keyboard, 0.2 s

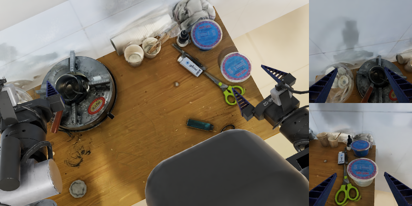R 259 1027 247, -58 31 75, 79 0 61, 103. L -300 878 184, -23 57 79, 96 -1 28, 103. Camera 1113, 0 99 17, 100 0 0

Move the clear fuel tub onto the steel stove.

R> d9 f8 s6 i1
